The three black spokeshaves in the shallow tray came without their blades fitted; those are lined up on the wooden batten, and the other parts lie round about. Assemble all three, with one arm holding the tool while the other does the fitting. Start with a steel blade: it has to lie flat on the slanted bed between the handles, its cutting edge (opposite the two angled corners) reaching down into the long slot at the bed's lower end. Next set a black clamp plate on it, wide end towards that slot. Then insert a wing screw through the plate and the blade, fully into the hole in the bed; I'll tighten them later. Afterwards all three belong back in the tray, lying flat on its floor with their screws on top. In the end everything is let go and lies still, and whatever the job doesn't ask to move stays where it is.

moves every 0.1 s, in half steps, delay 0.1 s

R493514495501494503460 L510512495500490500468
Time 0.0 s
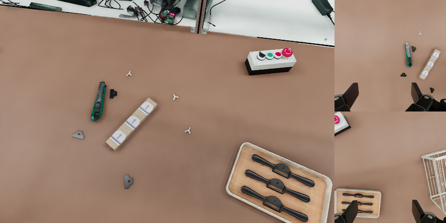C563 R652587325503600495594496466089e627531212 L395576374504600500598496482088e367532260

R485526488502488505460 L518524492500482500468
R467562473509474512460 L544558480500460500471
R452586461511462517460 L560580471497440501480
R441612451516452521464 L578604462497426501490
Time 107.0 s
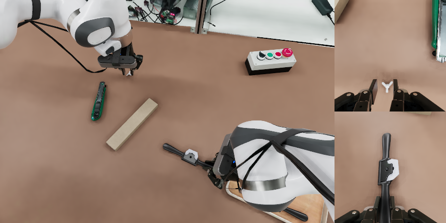C563 R529695299448582525544500590019e584547228 L457690392500600501400500505030e378581311

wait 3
L497512501
L497520501498502499500
L501526503
L505516504
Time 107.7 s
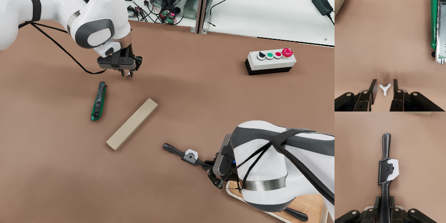C563 R529695299448582525544500590019e584547228 L456693392500600499400500505030e378582311

L503510503502502501500
L501510503
L501514503
L501514503
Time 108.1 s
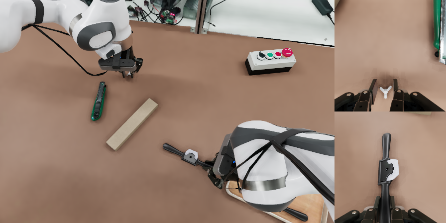C563 R529695299448582525544500590019e584547228 L456695392499600500400499506030e378584312

L501510503
L503506503
L503506503
L503506503
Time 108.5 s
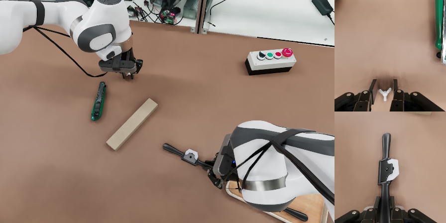C563 R529695299448582525544500590019e584547228 L456696392500600500400500506030e379585312

L501506503
L501504503501500498469
L501502503501500498469
L501502503500500500473
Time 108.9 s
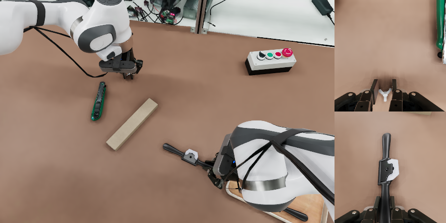C563 R529695299448582525544500590019e584547228 L456697392500600500400500506021e379585312

L502502501500502500479
L502502501500502500479
L502502501500500500479
hold
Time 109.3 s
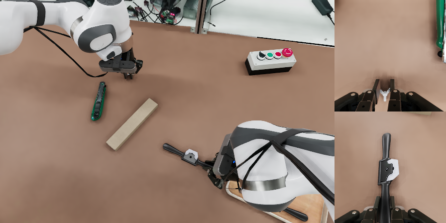C563 R529695299448582525544500590019e584547228 L457697392500600500400500507021e378584312

hold
L500486500
L500470500
L507450488496500499490
L514440473492500497490
L537452439481500495490
L555468418473500492490
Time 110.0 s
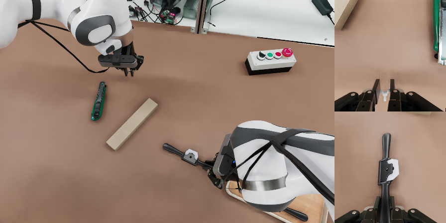C563 R529695299448582525544500590019e584547228 L461687387502600494400502506021e379582311

L570474400467500490490
L575472399465500490490
L575472393464500489490
L576476396464498489490
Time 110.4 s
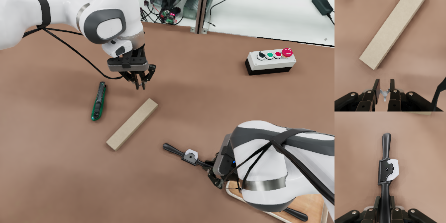C563 R529695299448582525544500590019e584547228 L476682365509595469401511505021e382584311

L574484395465498490490
L574484395465500490490
L577486394465500490490
L577488394465500492490
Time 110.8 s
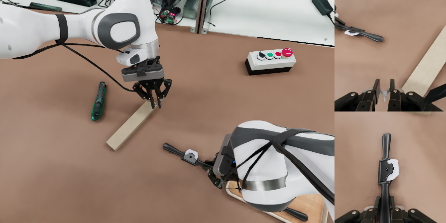C563 R529695299448582525544500590019e584547228 L492680342517583447402520500021e387590311

L576494396465500492490
L576496396464498489490
L567498409469498491490
L556498422473500492490
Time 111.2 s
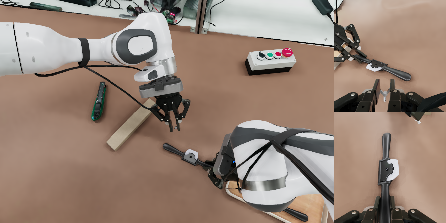C563 R529695299448582525544500590019e584547228 L507680320522566428403525493021e393599311

L537494456485500495490
L521492476491500497490
L503492497
L501492498
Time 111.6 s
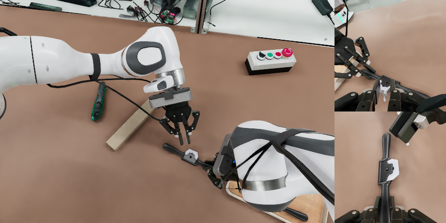C563 R529695299448582525544500590019e584547228 L512680314524559423404527491021e396604310

L501496498
L501496498
L500496500
L500496500
L500496500
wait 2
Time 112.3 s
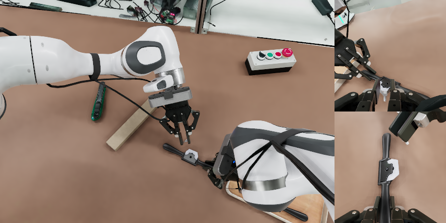C563 R529695299448582525544500590019e584547228 L512679314524559423404527491021e396604310

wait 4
L503504492
L503508486
L508516471
L510520465
L507514475
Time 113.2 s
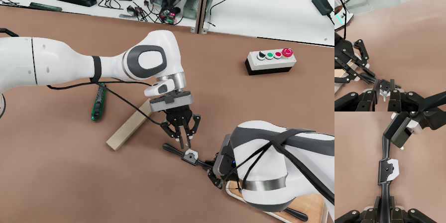C563 R529695299448582525544500590019e584547228 L513682309523559423404527492021e396604310

L504512482
L502510484
L504514476
L506510483
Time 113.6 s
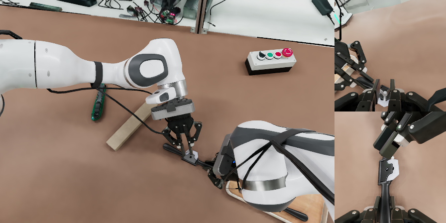C563 R529695299448582525544500590019e584547228 L514684304524559422404527492021e395603310

L503506491
L502506490
L503508486
L504508489
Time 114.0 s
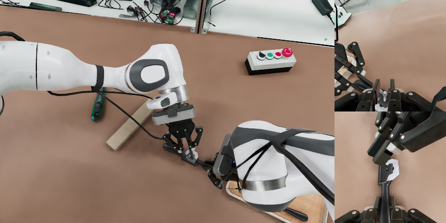C563 R529695299448582525544500590019e584547228 L515686302524559422404527491021e395603310

L503508497
L504510499
L504508499
L504504499
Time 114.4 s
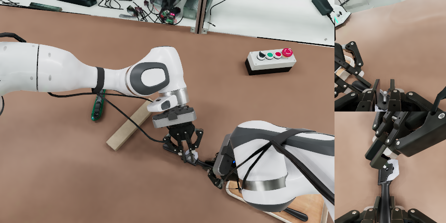C563 R529695299448582525544500590019e584547228 L515687301524559423404527491021e395604310

hold
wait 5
L502502501
hold
L502502501
